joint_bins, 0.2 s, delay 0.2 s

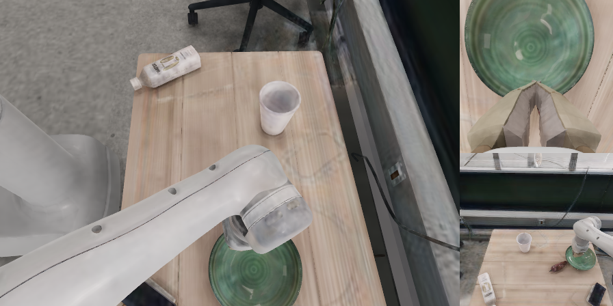R joints -28 50 54 71 -41 77 -69, 553 -277 95, 1 0 -100, -100 -10 -1, 10. Camera 501 -382 712, 5 45 -89, 100 -9 1

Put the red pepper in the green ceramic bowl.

131 127 137 148 121 121 123 121
